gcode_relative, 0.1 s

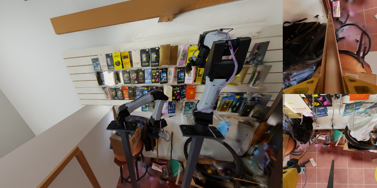R 277 -286 571, 49 2 -87, 2 -100 -1, 82. L 185 7 -24, 31 -3 -95, -92 22 -31, 22. Camera -416 12 672, 91 18 -36, 16 -98 -7

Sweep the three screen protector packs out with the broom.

T1 G91 G1 X0.0 Y0.0 Z0.0 A0.0 B0.0 C0.0 S83.4
T2 G91 G1 X-9.6 Y2.7 Z-0.1 A0.2 B0.8 C-0.4 S0.0
